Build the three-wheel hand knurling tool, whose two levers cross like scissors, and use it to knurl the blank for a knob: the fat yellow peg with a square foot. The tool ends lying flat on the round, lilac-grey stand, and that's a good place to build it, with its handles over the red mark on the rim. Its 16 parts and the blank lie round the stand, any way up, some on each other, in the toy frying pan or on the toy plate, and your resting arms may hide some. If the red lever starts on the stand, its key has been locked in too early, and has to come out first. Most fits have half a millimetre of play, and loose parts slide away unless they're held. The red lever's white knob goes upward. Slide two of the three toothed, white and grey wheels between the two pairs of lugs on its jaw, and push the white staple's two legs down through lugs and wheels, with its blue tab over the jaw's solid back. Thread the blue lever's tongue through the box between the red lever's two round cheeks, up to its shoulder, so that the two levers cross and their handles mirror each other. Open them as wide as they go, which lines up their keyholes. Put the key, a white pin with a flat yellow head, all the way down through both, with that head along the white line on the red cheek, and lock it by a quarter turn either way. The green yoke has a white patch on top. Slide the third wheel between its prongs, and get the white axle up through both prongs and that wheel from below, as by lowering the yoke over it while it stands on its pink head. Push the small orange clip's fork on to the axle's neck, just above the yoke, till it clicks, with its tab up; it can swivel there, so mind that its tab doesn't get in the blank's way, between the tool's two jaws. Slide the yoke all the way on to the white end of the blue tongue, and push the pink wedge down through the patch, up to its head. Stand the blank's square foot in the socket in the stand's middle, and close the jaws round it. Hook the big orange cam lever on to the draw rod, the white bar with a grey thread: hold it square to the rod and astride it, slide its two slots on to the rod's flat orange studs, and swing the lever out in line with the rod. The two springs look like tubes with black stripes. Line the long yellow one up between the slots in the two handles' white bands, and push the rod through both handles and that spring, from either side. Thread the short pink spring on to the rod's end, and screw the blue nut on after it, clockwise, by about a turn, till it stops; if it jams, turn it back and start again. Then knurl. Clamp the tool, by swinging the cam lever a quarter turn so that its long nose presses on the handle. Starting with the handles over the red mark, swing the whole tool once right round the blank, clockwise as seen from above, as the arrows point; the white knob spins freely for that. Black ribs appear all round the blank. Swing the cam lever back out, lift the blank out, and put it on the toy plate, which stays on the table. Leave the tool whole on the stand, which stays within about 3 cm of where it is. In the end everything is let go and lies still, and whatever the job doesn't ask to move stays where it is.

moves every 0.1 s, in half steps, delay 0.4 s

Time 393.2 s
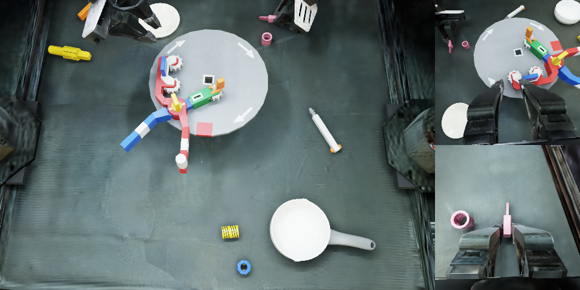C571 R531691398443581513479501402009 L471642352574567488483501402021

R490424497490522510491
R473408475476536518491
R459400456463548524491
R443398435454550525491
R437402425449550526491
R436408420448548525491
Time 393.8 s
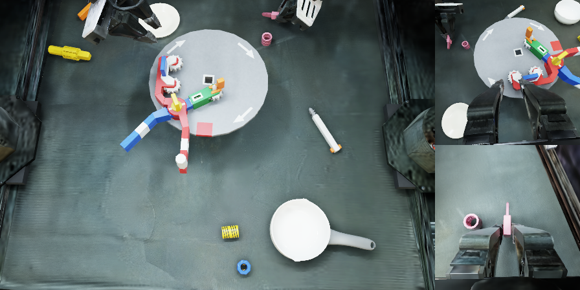C571 R532683395442581512466490406009 L471642352574567488483501402021

R437412417444546523491
R437416417442544519491
R434418414439542516491
R433418415440540513491
R432416418440540511491
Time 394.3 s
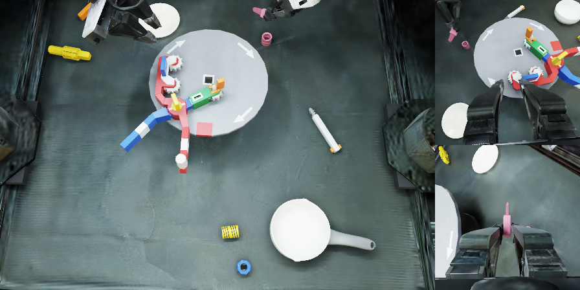C571 R520665379433574505437448442009 L471642352574567488483501402021

R431420419439538509491
R432422418439538506491
R432428418437538500491
R432430418436536499491
R435436419438534495491
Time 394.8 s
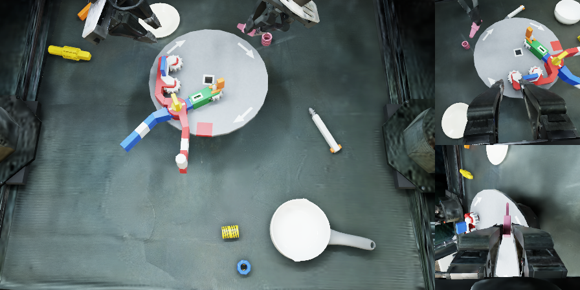C571 R509652359429570492430429502009 L471642352574567488483501402021

R438446422437536490491
R440462425438536485491
R442472428440536481491
R448492439445534477491
R455508448449532473491
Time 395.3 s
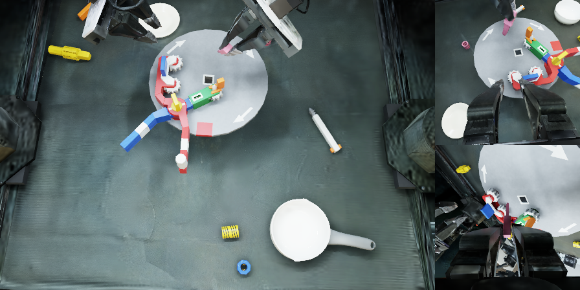C571 R497642342429567479436451560009 L471642352574567488483501402021

R468518469465522481491
R479522483481512489491
R484514495493506498491
R485510497
R488504494
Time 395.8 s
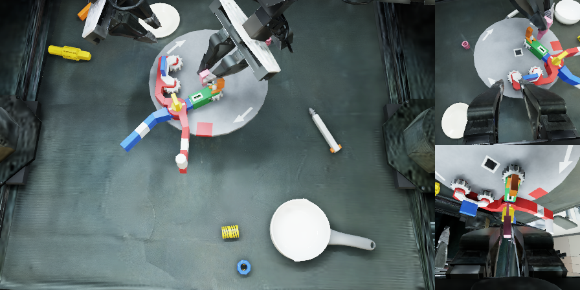C571 R489644330437571469451495587009 L471642352574567488483501402021

R491498492
R491494492
R492492493
R491492492
R490490493
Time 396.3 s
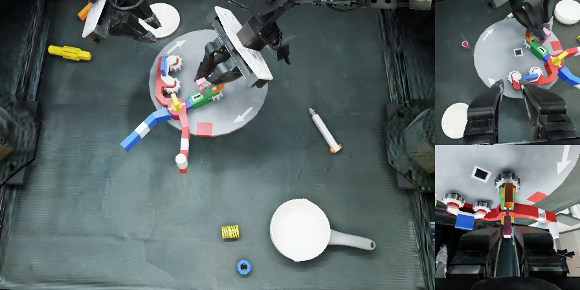C571 R488648331437571469455499589009 L471642352574567488483501402021

R491492494
R493492498
R494492502
R496494501
R496494501
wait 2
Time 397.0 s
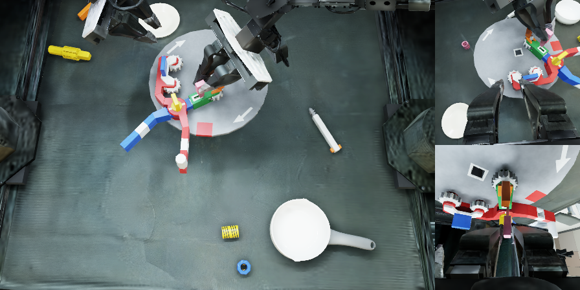C571 R488648330437571468454499589009 L471642352574567488483501402021

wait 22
R496502501
R488504501
R490504500
R494502499
R496500498
hold
